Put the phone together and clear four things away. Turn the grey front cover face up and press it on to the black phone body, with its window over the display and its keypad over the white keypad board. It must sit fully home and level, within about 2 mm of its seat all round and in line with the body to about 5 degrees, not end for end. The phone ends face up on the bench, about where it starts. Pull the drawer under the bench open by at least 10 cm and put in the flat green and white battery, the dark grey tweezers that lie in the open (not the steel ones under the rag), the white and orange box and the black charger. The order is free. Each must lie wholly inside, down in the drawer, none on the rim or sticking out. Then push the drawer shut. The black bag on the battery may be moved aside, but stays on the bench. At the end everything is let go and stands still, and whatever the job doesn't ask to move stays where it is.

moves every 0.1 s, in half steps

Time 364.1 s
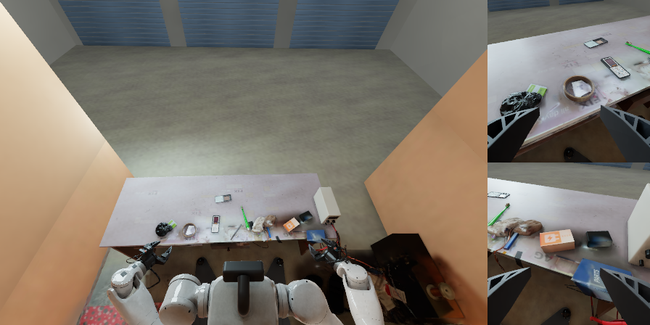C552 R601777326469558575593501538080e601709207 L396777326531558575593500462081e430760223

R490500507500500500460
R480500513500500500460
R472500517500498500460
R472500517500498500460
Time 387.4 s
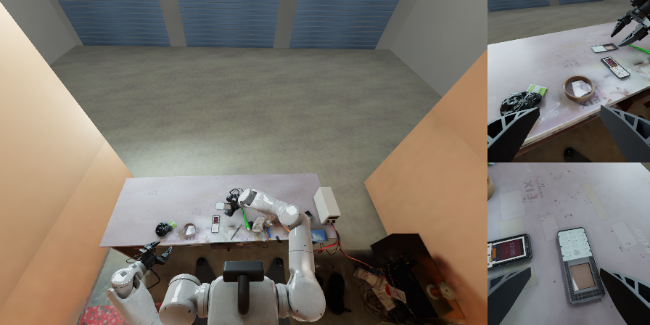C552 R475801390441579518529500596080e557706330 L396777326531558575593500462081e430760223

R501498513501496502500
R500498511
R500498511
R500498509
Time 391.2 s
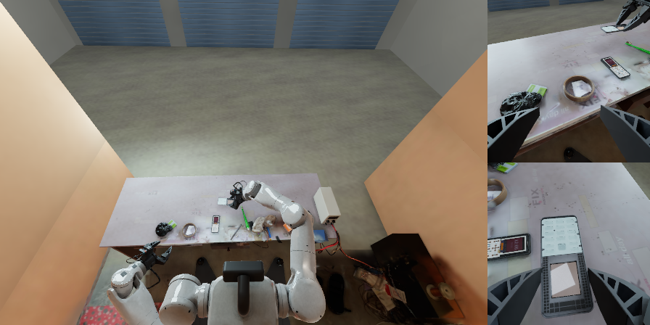C552 R481791394440579513520499598052e559701330 L396777326531558575593500462081e430760223

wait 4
R494496496494504507490e504506500
R481482487479510522490e513524499
R471462478460516544490e526546495
R475432487450522564490e535564491
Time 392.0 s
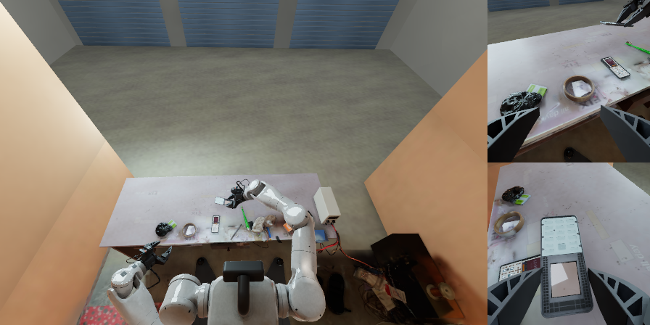C552 R476785390424565504525524594052e563707329 L396777326531558575593500462081e430760223

R496404506446526576490e543572483
R531382530448528585490e547576477
R570378550458530587490e546572471
R602390557470532579490e543562470
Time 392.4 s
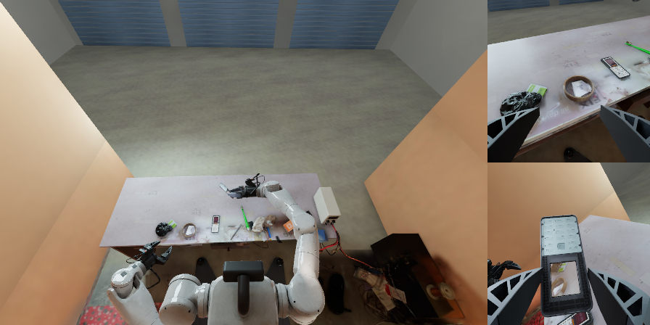C552 R483761396401511506512566574052e571720325 L396777326531558575593500462081e430760223

R610418550479526562490e538548472
R580450532490516537490e520530482
R533482516498508514490e508512492
R505496502
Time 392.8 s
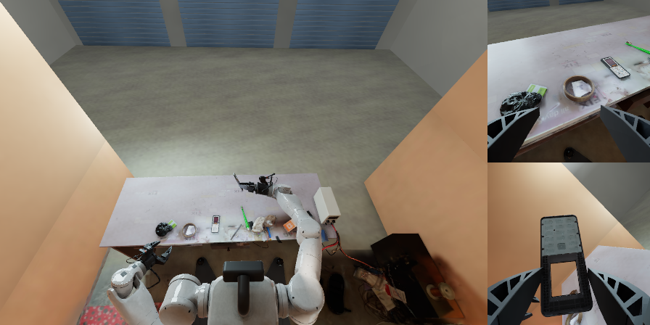C552 R496752401402490516504572569052e576726321 L396777326531558575593500462081e430760223

hold
hold
hold
L505500506501502497500e499502503
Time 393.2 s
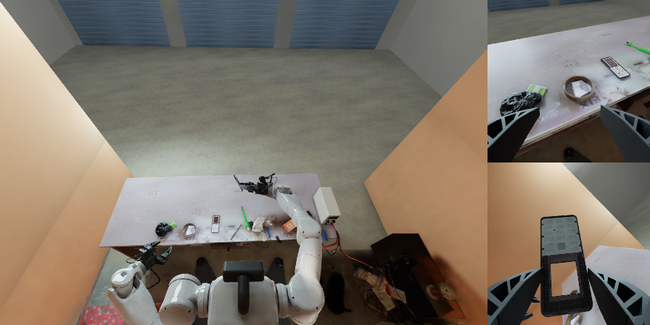C552 R496752401402490516504572569052e576726321 L396778326531558575592500462081e430760224

L521500522505504491500e499506512
L541500543511510480500e498514525
L563496564517514470500e496520541
L583490583520518462500e496526554
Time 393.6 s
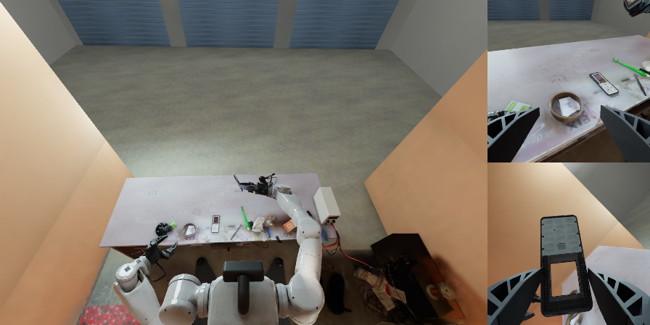C552 R496752401402489516504572569052e576726321 L406777335545545577588489455081e430763229

L600482596522524455500e493528569
L614470604524528450500e492528580
L624458607523530448500e493524588
L634450604522532446500e492520595
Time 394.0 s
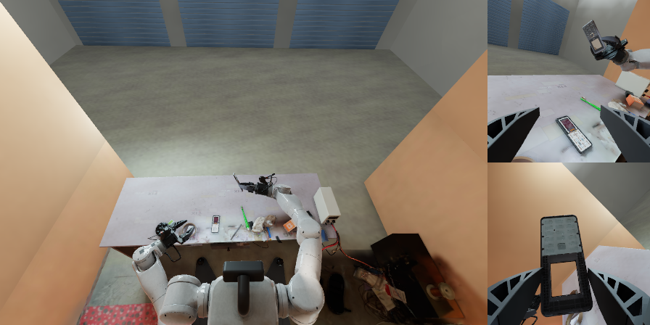C552 R496752401402489516504572569052e576726321 L427772352568517571573470438081e429767242

L637442601518536448500e492514604
L638438594515538450500e492506611
L633432587510536454500e491498613
L627438579504536459500e492490611
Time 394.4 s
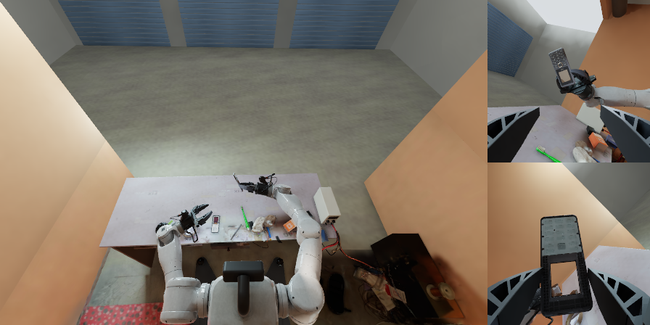C552 R496752401402489516504572569052e576726321 L457759372584479549536455419081e427768265

L618444572500534465500e491480613
L605452569496532471500e492472609
L594462563493528479500e494464604
L578470562492522486500e494460595
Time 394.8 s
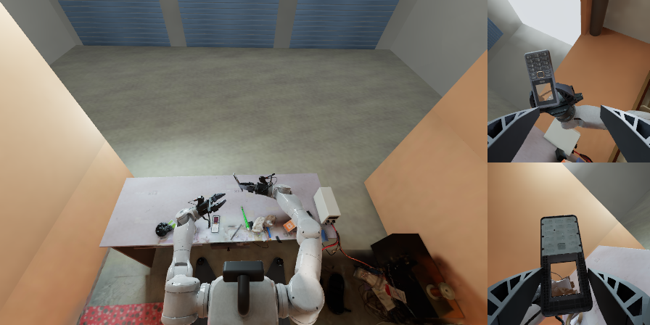C552 R496752401402489516504572569052e576726321 L478751385587463533508447416081e426763285

L561478558490516491500e494456584
L545486557488512497500e492454576
L531494554489508500500e493454567
L516496552491504504500e495456557
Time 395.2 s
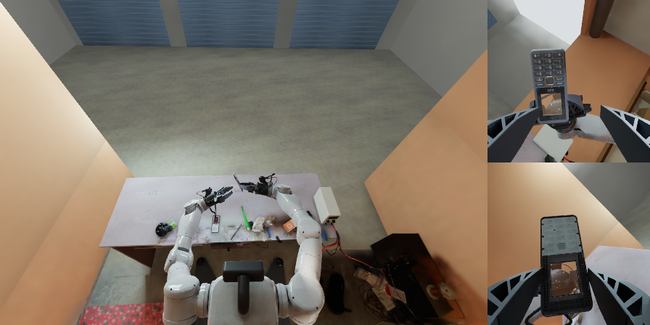C552 R496752401402489516504572569052e576726321 L487749395588462529500439420081e425755299

L508498547492500506500e494460546
L500496539494498507500e494468536
L496500530496498506500e496474526
L496498519e498484516
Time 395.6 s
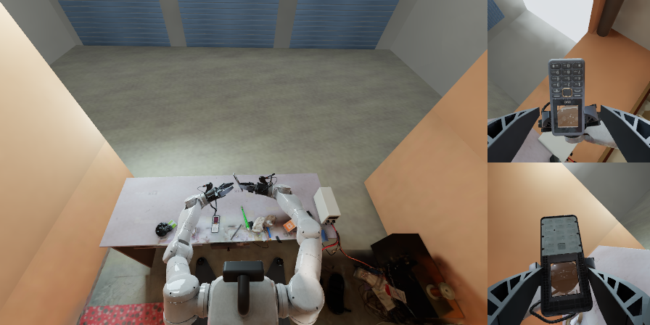C552 R496752401402489516504572569052e576726321 L487749402589466531503436423081e424749306

L497500508e499492507
hold
hold
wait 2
L509494505500500500490
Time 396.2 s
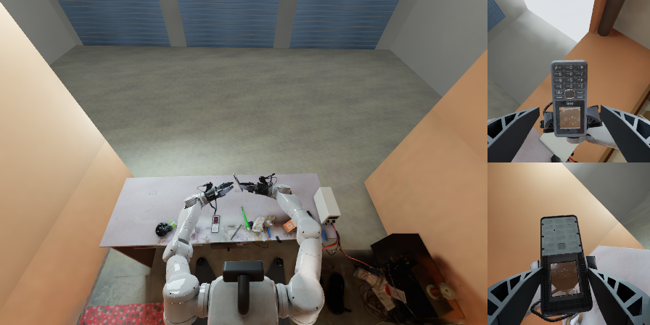C552 R496752401402489516504572569052e576726321 L487749403589467531503436423079e424748307

L521492508500500500490
L529488511500500500494
L531488510
L530488509
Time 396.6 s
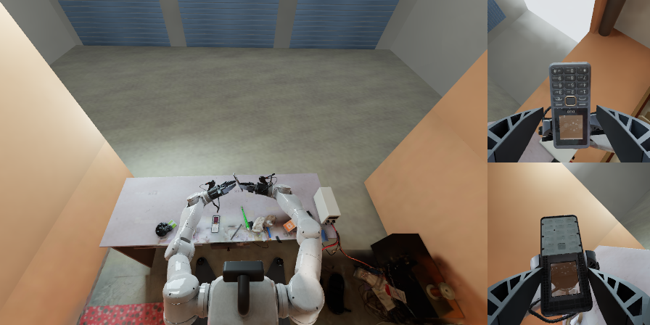C552 R496752401402489516504572569052e576726321 L491747405589467532503436423071e426748308

L530490509
L518494505499502498460
L508498503500502500460
L502500499500500500460
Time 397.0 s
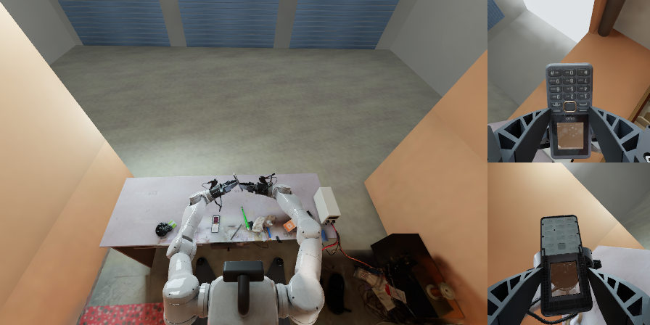C552 R496752401402490516504572569052e576726321 L494746406589466531502436423051e428747310

L502502499500500500460
L502502499500500500460
L502502499500500500460
R500500500500500500530
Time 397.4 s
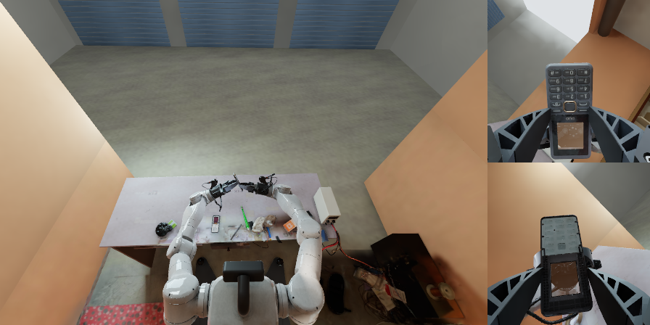C552 R496752401402490516504572569052e576726321 L494746406589466531502436423051e428747310

R500500500500500500530
R500500500500500500525
R500500500500500500506
hold
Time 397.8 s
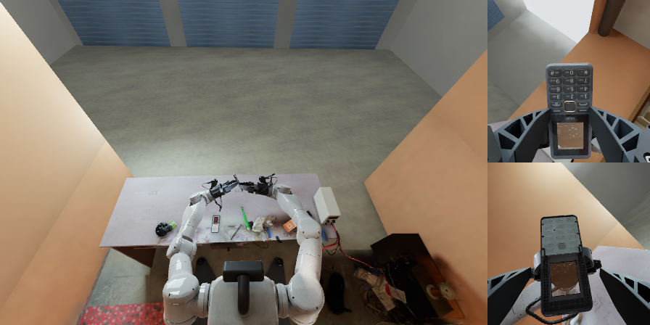C552 R496752401402490516504572569079e576726321 L494746406589466531503436423051e428748309

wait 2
R508496503 L495502498
R515494504 L487506495
R540462515 L459470486
R563430522 L436434478
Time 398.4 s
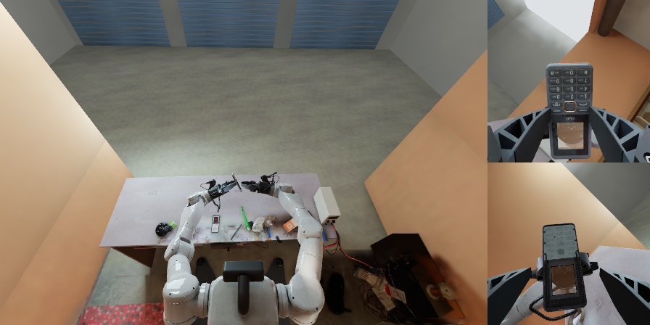C552 R501747402402489516503573568079e577725321 L490742404589466531502436423051e425748307

R548446520 L448448486
R517482508 L481486496
hold
hold
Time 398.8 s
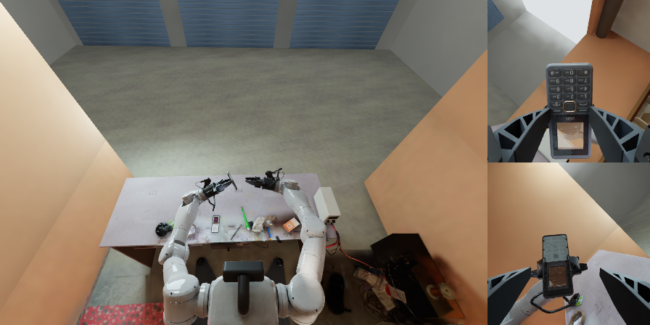C552 R505742404402489517504572569079e579721321 L485738403589466531503436423051e420748305

hold
R498506496500498496500e498498501
R496520491505496487500e501492502
R495534485515494476500e505482502
R499550478523490463500e510474502
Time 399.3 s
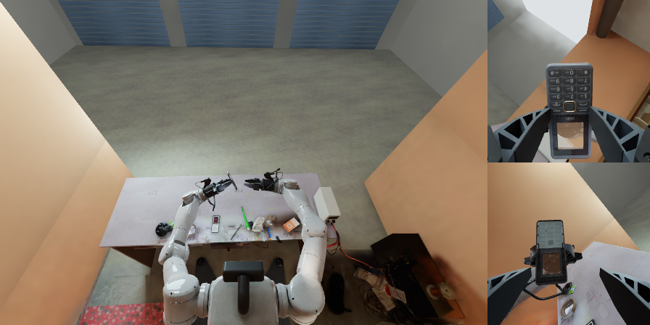C552 R504748401401501512510566574079e580719322 L486738403589466531503436423051e420748305

R507566473528486455500e514468502
R523578468534482448500e518460501
R542588466538478442500e522454499
R563592465541472440500e524452496
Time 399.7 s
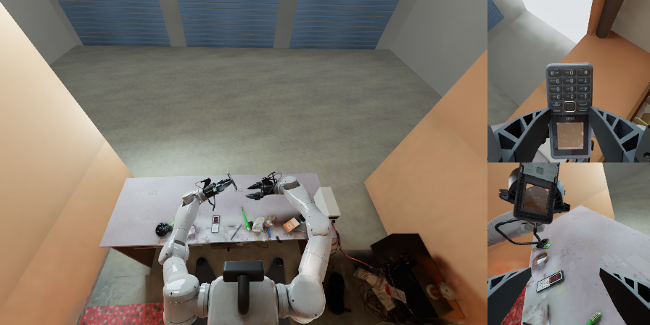C552 R510766395407538503519539590079e584711321 L486738403589466531503436423051e420748305

R585592464543468439500e525450493
R606588462541466440500e529446487
R621578457538460444500e530446484
R630568453534456448500e529448483
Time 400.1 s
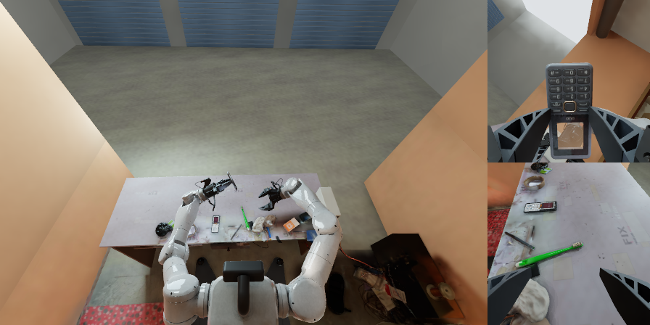C552 R531784386431572497501505600079e589701319 L486738403589466531503436423051e420748305

R636558451527456453500e528452479
R635548444521456458500e527454477
R629538440516458462500e526456475
R619528438510460469500e524462476
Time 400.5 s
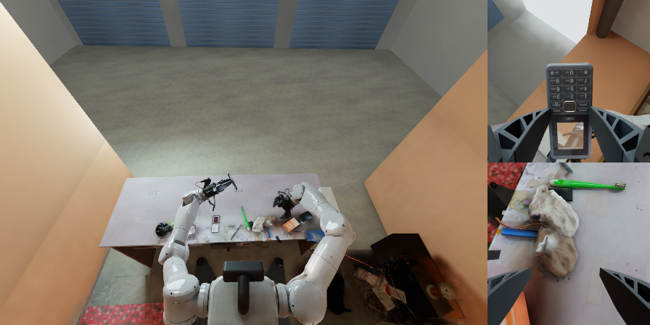C552 R558793375457590491469494595079e594692315 L486738403589466531503436423051e420748305

R606522438505462476500e521468478
R590516442500468480500e517474479
R571510449500474485500e514478483
R551506462500482491500e511482486
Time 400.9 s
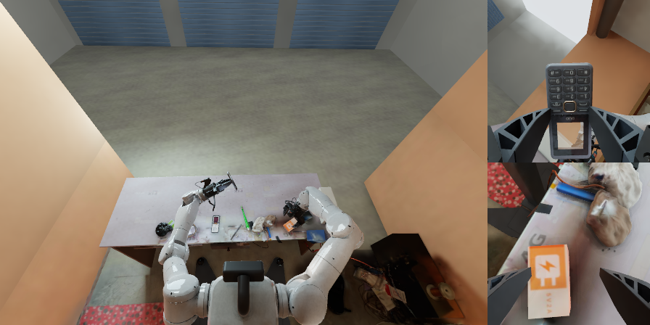C552 R575797364472595485448499585079e598687311 L486738403589466531503436423051e420748305

R531502475498490496500e507490490
R513500490e503498497
hold
hold
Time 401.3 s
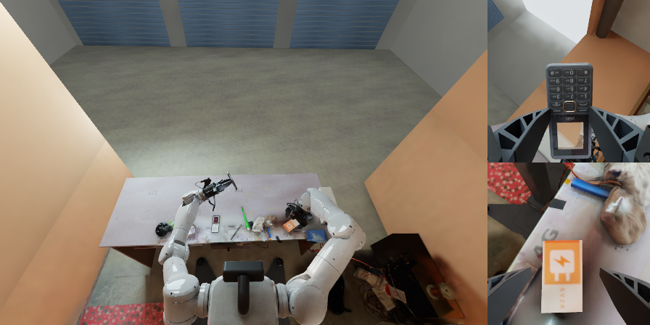C552 R577797362474595483446500584079e598686310 L486738403589466531503436423051e420748305

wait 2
L505502498502502504490e498498501
L522508495508502512490e498494505
L545514489515506524490e499488512
L564522482524510533490e497480517
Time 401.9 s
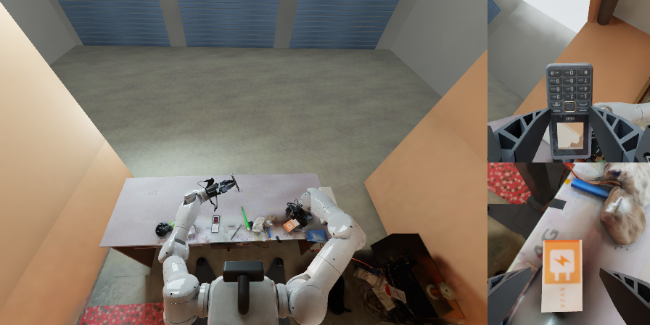C552 R577797362474595483446500584079e598686310 L492741401593475526508442419051e420746306

L577526477532512543490e497474523
L583540470541514552490e495468524
L580548464549520557490e495462528
L572562461555524561490e494456531
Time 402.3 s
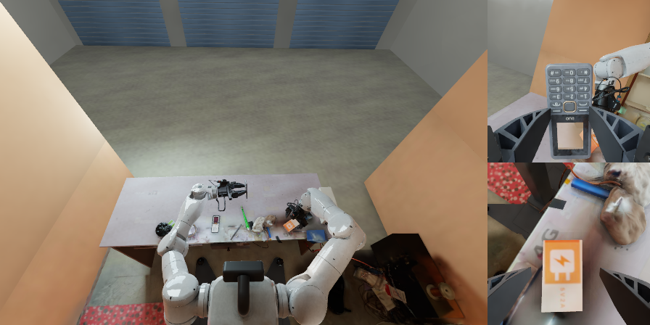C552 R577797362474595483446500584079e598686310 L508751395599506512514474404051e419740312

L559568461563528562490e494450531
L540578458568534564490e491446530
L520582461570540563490e491442528
L497586464572546562490e493440527
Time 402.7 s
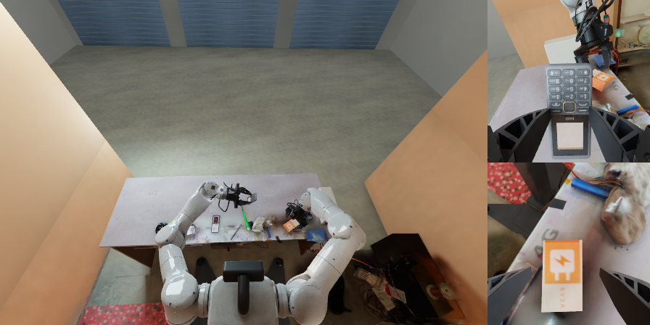C552 R577797362474595483446500584079e598686310 L515769387589546501489524404051e418729317

L475588468569552561490e491438524
L449586470564556559490e491436519
L430580474556560558490e489436516
L410576479549562557490e490436513
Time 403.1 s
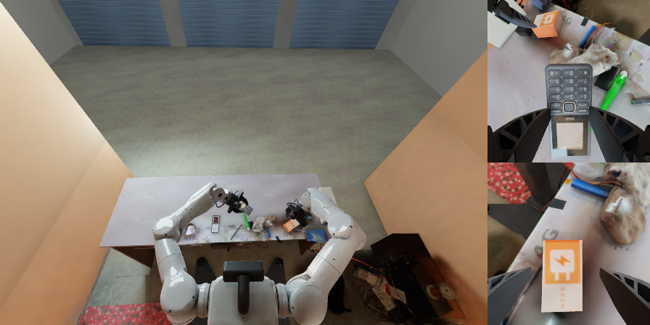C552 R577797362474595483446500584079e598686310 L507785381565576498444546431051e416719321

L396566483542562556490e489438509
L382558485534560553490e486442504
L378546486526556550490e487446501
L374536488519550546490e488450499
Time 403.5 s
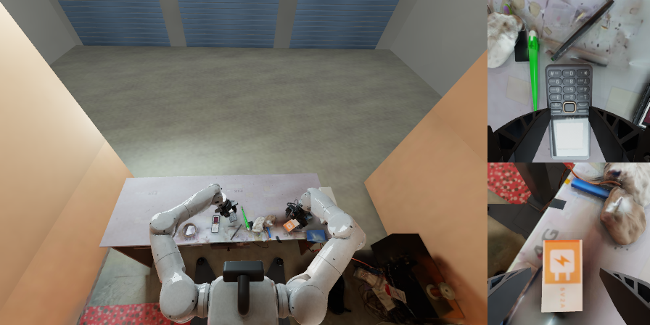C552 R577797362474595483446500584079e598686310 L481800377527596498406526479051e414707322

L381524489513544540490e490456498
L391516492509536535490e489462496
L409508492505528531490e494470496
L434504494502520523490e497478497
